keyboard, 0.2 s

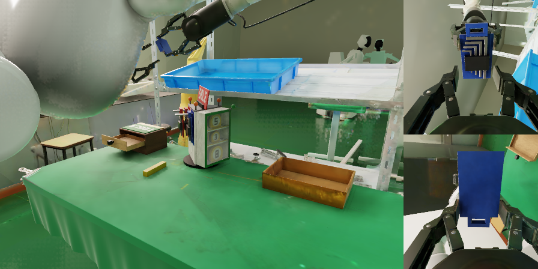R -126 -25 960, -85 46 24, 45 89 -11, 60. L -170 -1 997, 89 -46 -8, 45 89 -11, 55. Camera 422, 0 28 96, 100 0 0

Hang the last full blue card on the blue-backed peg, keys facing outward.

R> x12 L> d12 r4 s1 e1 x1
